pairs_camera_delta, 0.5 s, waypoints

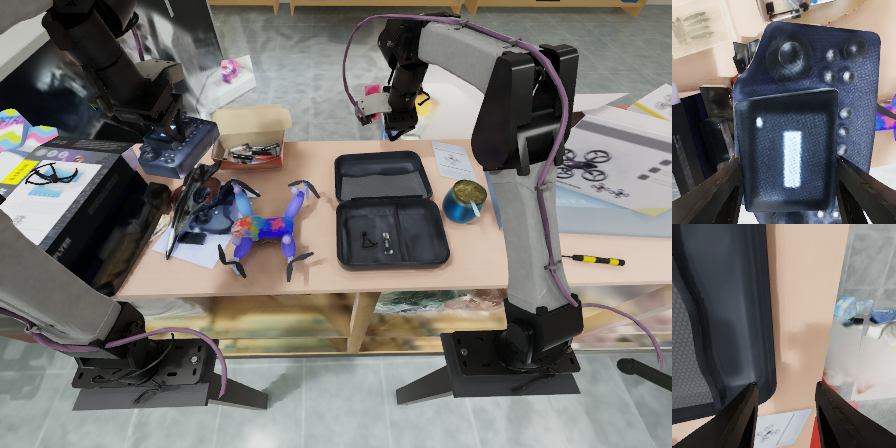R 138 -231 710, -3 36 93, -7 -93 36, 36. L -301 -158 504, 3 42 91, 98 16 -11, 55. Camera 558, 1 -56 -83

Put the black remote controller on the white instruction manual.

R: position x=+2 y=+5 z=+4 rotation rx=-1.0 ry=+0.2 rz=-1.1 grip=+1 | L: position x=-60 y=+23 z=-38 rotation rx=+2.9 ry=-13.9 rz=-19.6 grip=-14
